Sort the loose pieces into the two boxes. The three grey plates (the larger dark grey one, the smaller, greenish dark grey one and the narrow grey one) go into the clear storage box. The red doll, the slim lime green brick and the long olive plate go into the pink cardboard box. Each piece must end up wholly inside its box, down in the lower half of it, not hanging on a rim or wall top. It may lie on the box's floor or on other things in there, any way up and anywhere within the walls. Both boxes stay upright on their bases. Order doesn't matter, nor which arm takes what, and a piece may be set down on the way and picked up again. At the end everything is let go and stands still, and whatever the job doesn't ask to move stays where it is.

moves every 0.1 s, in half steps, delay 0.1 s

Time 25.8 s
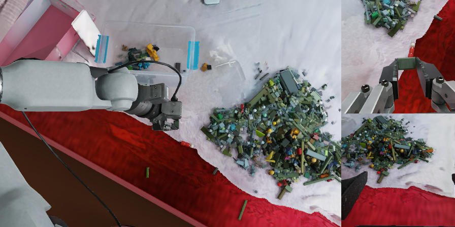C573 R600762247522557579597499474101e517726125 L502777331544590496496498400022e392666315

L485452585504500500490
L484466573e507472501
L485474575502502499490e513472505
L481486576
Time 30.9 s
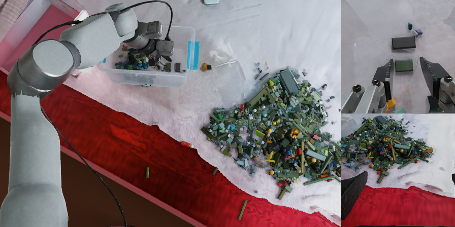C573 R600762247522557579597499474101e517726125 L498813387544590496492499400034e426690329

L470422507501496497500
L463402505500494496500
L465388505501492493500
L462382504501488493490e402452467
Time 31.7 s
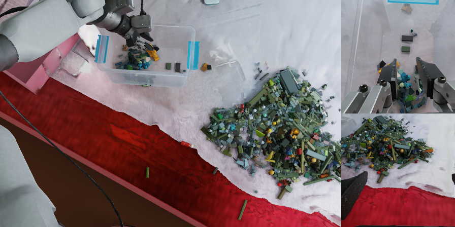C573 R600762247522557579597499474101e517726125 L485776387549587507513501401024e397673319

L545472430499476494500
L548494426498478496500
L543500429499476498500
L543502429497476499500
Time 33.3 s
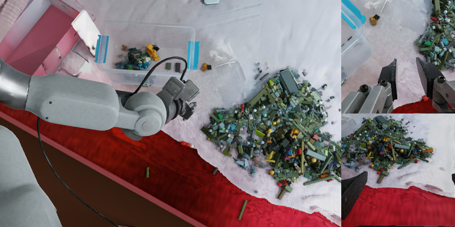C573 R600762247522557579597499474101e517726125 L516779340536585538571501430024e403682322

L524544437495494502500
L522544440495494502500e547550512
L519546439495494504500e547554507
L523542439495492504500
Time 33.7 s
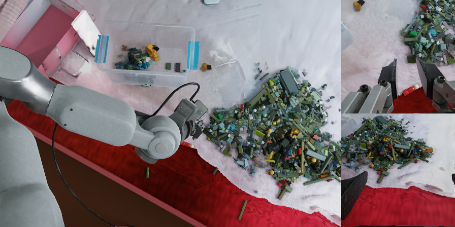C573 R600762247522557579597499474101e517726125 L520787329533587537575500434024e414690325

L525542443495492502500
L524542446496492502500
L520544447497492503500
L521544445495494504500
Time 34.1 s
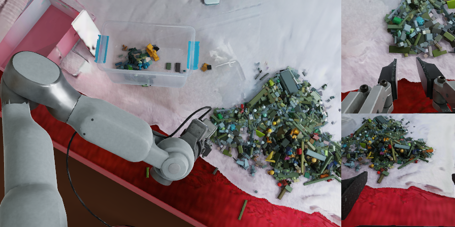C573 R600762247522557579597499474101e517726125 L526794318529588537579500438024e425699326

L519544445495492504500
L518544446495492504500
L518544446497492503500
L510528467499494503500
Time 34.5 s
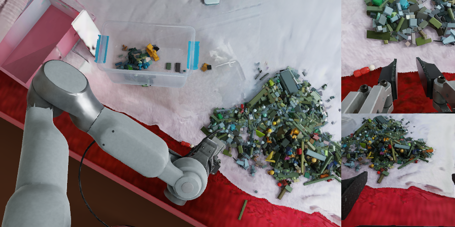C573 R600762247522557579597499474101e517726125 L530802308526589537582500443024e435707325

L506528473
L506530480499496503500
L506534473
L503526481497496503500
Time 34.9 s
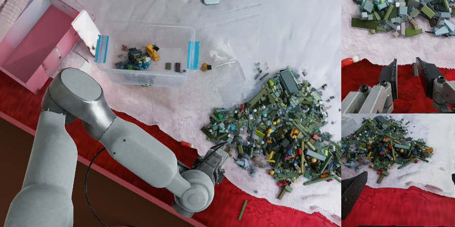C573 R600762247522557579597499474101e517726125 L533807302525590536583500445024e441712323

L500524489
L499520494e521496502
L499518494e519490504
L499514498
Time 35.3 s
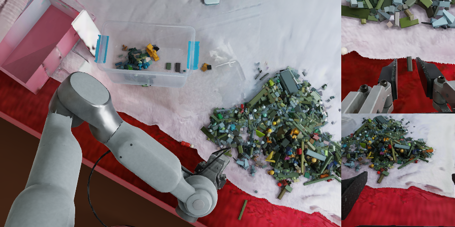C573 R600762247522557579597499474101e517726125 L533811300523590536584500446024e445714322

L500514500
L501514497
L499514494
L498512495498498501500e517490503
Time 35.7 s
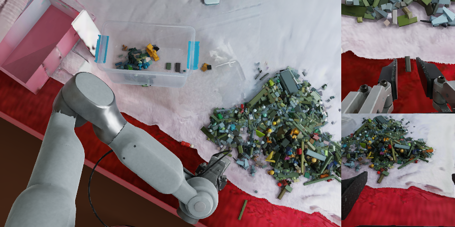C573 R600762247522557579597499474101e517726125 L534813299523590536584500446024e447714322

L497506499e513486505
L499500507
L498500505
L497502503
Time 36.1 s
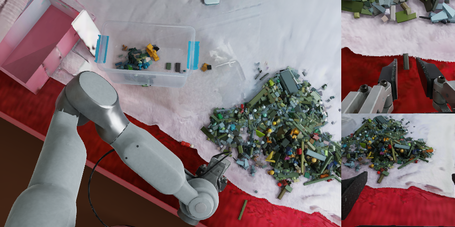C573 R600762247522557579597499474101e517726125 L534814299523591535585499447024e448713323

L497502503
hold
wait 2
L498506501
L499510498
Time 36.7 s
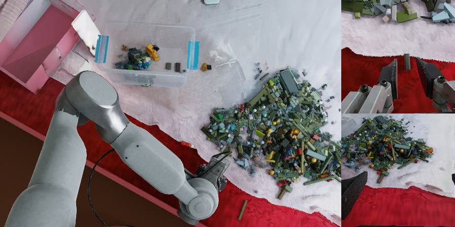C573 R600762247522557579597499474101e517726125 L534814299523591535584500447024e448713323

L498512496
L499514494
L498516495e513498501
L498514496e514494502
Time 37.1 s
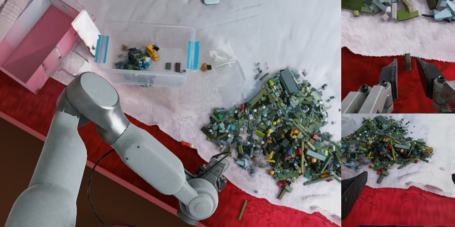C573 R600762247522557579597499474101e517726125 L533817299523591535585500447024e449714322

L500508500
L501506502
L500506500
L501506497
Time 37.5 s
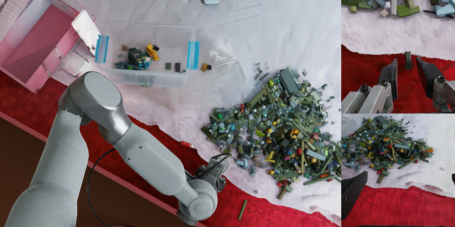C573 R600762247522557579597499474101e517726125 L533818299523591536585500447024e450713322

L500500500
L500500500
hold
hold
L499502498500500500476
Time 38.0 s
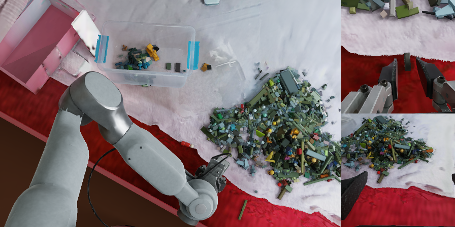C573 R600762247522557579597499474101e517726125 L534818299523591536585500447020e450713322

L499504498500500500476
L500504500500500500485
L499504498500500500495
L499504498500500500495
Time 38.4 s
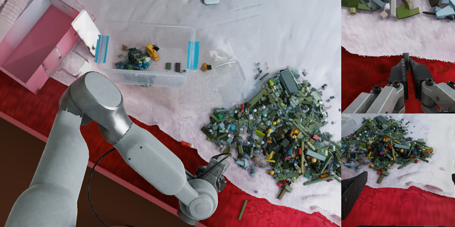C573 R600762247522557579597499474101e517726125 L534818299523590536585500447006e450712323

L499504498500500500495
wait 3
L498502496
L498502496
L495486502
L492468508500502500495
L484444527502508499495
L479430542503512497495
L467424563505516496495
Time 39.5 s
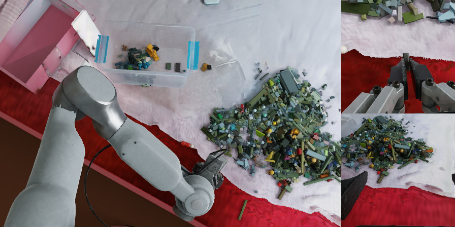C573 R600762247522557579597499474101e517726125 L530808305525590535581500441006e440704326

L456424574505520496495
L449424586505520496495
L447422587505520496495e367424491
L447422587506520495495e364432475
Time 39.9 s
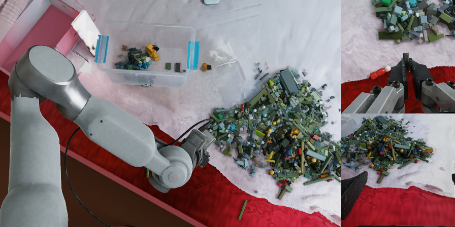C573 R600762247522557579597499474101e517726125 L519795321532589533571500429006e419689326

L450422584506518493495
L450420586504520494495
L448422589504520494495
L448422591506518493495
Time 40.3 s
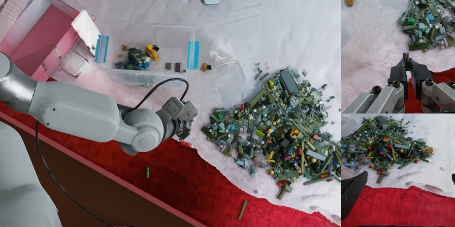C573 R600762247522557579597499474101e517726125 L509781336541587528558499419006e397677318

L447426592506516495495
L453442580505514496495
L460454573504512498495
L463470565502514499495
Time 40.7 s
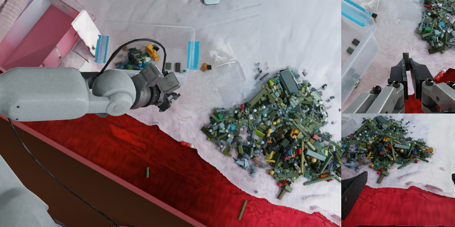C573 R600762247522557579597499474101e517726125 L501772348545586524549499413006e385672310

L464476566502516499495
L457490570501516502495
L456498572502518504495
L456506572500518504495
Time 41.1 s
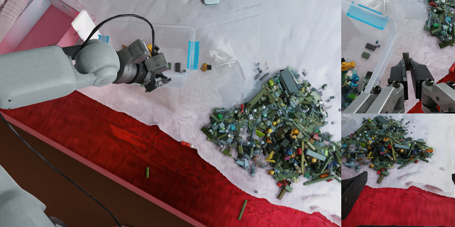C573 R600762247522557579597499474101e517726125 L494770359548586517536499407006e383670308

L459508571500518504495
L461508570502518504495
L458508569502518505495
L458510569501520506495
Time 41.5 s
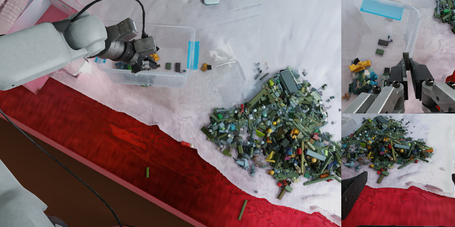C573 R600762247522557579597499474101e517726125 L486772371547588510522499402006e386669311

L461510570501520506495
L463522569502518505495
L465534564502518504494
L474554544500516504494
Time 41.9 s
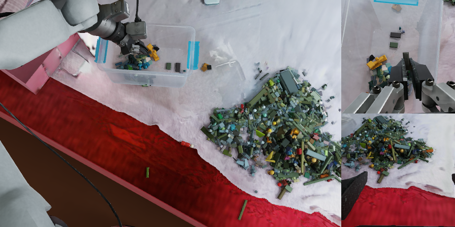C573 R600762247522557579597499474101e517726125 L480776382546589502506499400006e394669317

L483564536500512504494
L497572519499510503494
L501572513501508502494
L505574506499508503494
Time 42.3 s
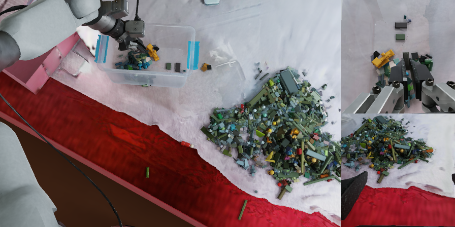C573 R600762247522557579597499474101e517726125 L479789387545589499498500400006e404674323

L509572505499506503494e535554515
L511570504500504500494e533558510
L517564503499504498494
L512540503
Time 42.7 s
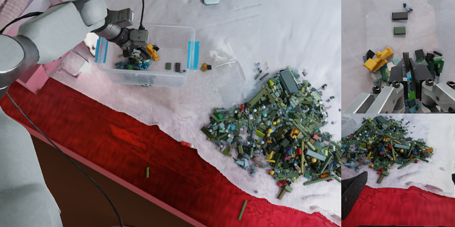C573 R600762247522557579597499474101e517726125 L481803388544590497494499400006e411683325

L512532503
L513530505
L513534501
L513526501
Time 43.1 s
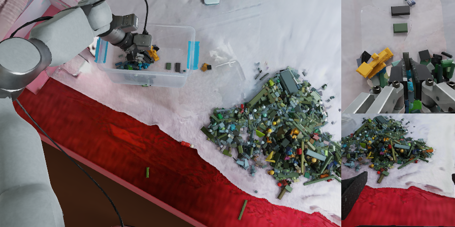C573 R600762247522557579597499474101e517726125 L483810388544590496493499400006e416688327

L508516503
L510512502
L512510501
L512512501501502497494
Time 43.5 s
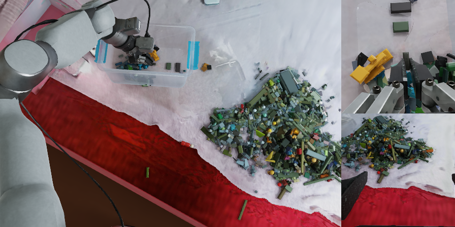C573 R600762247522557579597499474101e517726125 L484813388544590496493499400006e418690327

L511512500
L509510500
L509510500
L510504502
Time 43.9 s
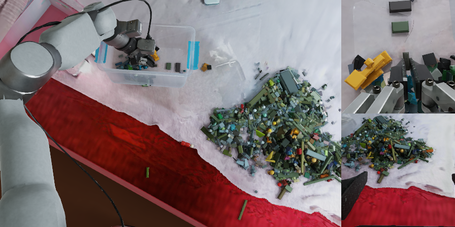C573 R600762247522557579597499474101e517726125 L485815388544590496492499400006e420692327

L504502500500500500514
L505498502500500500513
L505498502500500500510
L504498500e494506496
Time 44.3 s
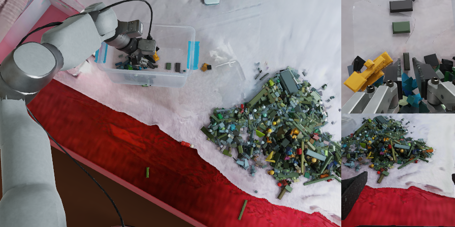C573 R600762247522557579597499474101e517726125 L485816388544590496492499400017e421693327

L504498500e492506497
L504498500
hold
hold
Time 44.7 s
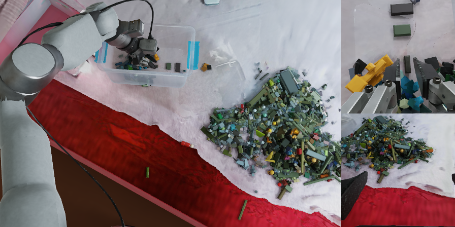C573 R600762247522557579597499474101e517726125 L486816388544590496492499400017e419693327

hold
L491484500
L485466500
L482438504
L484420503
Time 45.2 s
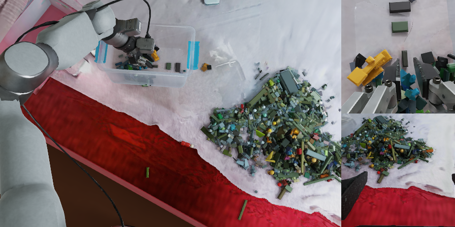C573 R600762247522557579597499474101e517726125 L483810388544590496493499400017e415689326

L486398498499498498500
L488384492497498497500
L493376490496498495506e434456475
L497378488497498497506e439466470
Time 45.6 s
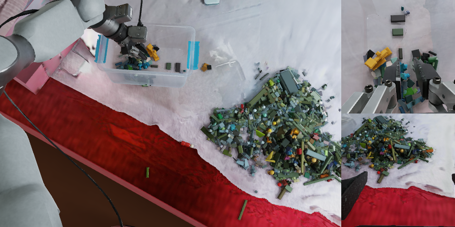C573 R600762247522557579597499474101e517726125 L478790386544590494495496400019e405679323

L526388464496496495505
L550400440495498494500
L560442429496502495500
L556476438497502497500
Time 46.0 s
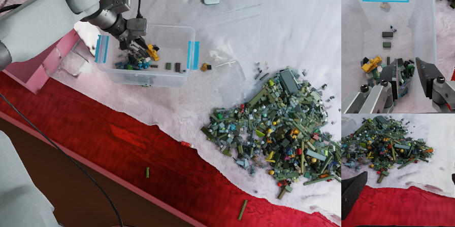C573 R600762247522557579597499474101e517726125 L484772377546589492498492400024e396674319

L552496440
L548500441497500499500
L548500441496500500500
L548500441
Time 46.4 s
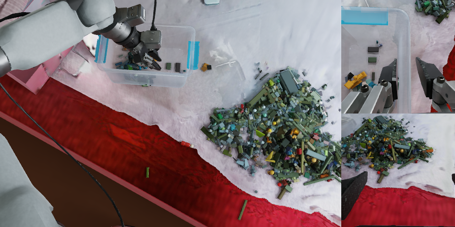C573 R600762247522557579597499474101e517726125 L493773366546588490499489401024e395674318

L549500443496502500500
L551500438
L550502440495502498500
L549502439
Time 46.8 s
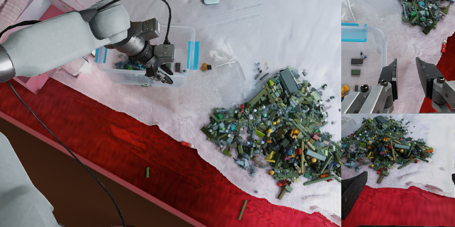C573 R600762247522557579597499474101e517726125 L502773355546588487499486401024e396675318

L548502441497500499500
L549500439496500500500
L549500439
L550502440497502499500
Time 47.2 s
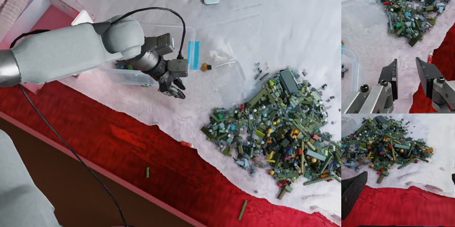C573 R600762247522557579597499474101e517726125 L511774345546588486500484401024e398676320

L549502439495502498500
L548502441e529490516
L547502444496500500500e532484518
L545502443
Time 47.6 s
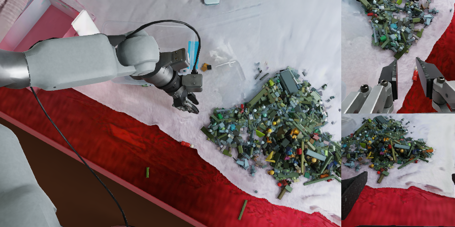C573 R600762247522557579597499474101e517726125 L520774333547587483501480402024e402677322

L544504441498500501500
L545504438496500500500
L544510437496494502500e538496516
L543514439497490503500e540494517
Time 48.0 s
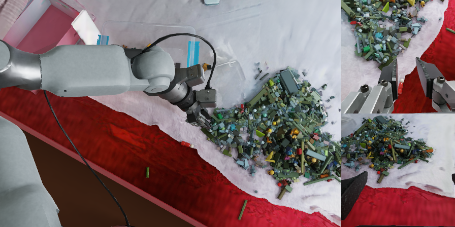C573 R600762247522557579597499474101e517726125 L529776323547586483505478403024e408677325

L534522434499486507500
L531526438500478509500
L528532431498476510500
L531532432498474510500e565504519
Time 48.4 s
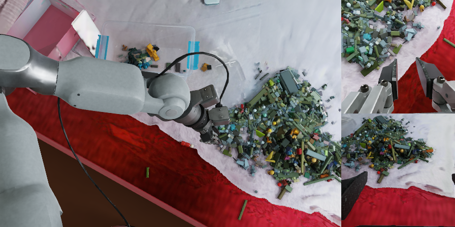C573 R600762247522557579597499474101e517726125 L535781312544589490522478405024e417679328

L528534435496472511500e577498520
L522536440497474512500
L522536442497472512500
L524536437497472512500
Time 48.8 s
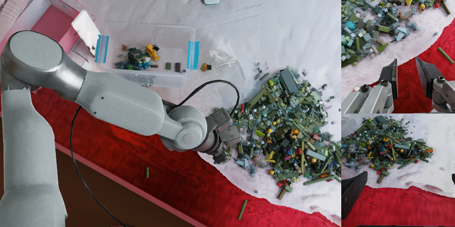C573 R600762247522557579597499474101e517726125 L539789301537593497545479413024e431683330

L528534435496472511500
L529534437493472510500
L529536441493472510500
L530534445493470510500
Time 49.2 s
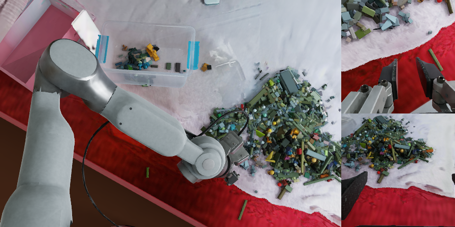C573 R600762247522557579597499474101e517726125 L544796289530595501563480425024e446692330

L529534443492470508500
L529536443492470508500
L528538444491470509500e551574466
L527536447492472506500e541574464
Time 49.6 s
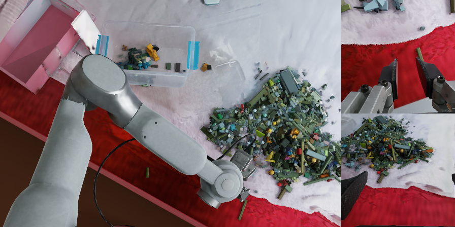C573 R600762247522557579597499474101e517726125 L549804278523597502581482444024e458704325

L519526463494480505500
L516522471495486504500
L515522480496486502500
L512524477496488502500
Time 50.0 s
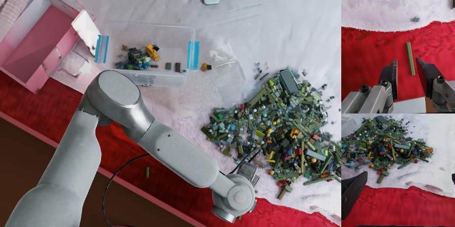C573 R600762247522557579597499474101e517726125 L552808272521598501586482453024e463712321

L509520481496490502500
L509514485496492502500e508528483
L508508492e501522488
L506508495
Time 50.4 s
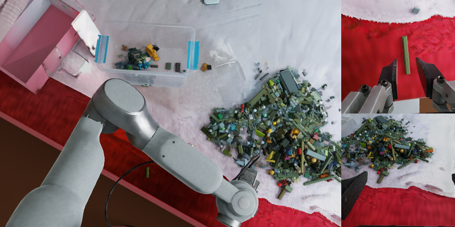C573 R600762247522557579597499474101e517726125 L553812270519598500589482458024e464716318

L507508497
L506510495500498500500
L506512495498496501500
L504514494
